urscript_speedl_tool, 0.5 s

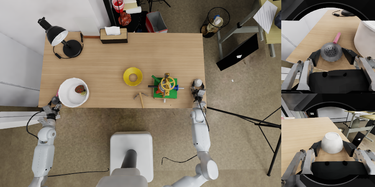R 479 1118 237, 18 32 93, 98 0 -19, 70. L -688 1105 86, -20 53 82, 97 -1 24, 71. Camera 1127, 0 99 13, 100 0 0

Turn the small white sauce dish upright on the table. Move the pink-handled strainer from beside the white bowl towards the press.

speedl(in_tool([0.059, 0.000, -0.020, 0.00, 0.01, 0.00]), a=5) # right
rq_move(115) # right
speedl(in_tool([0.063, -0.001, -0.015, 0.00, 0.00, 0.00]), a=5) # left
rq_move(101) # left
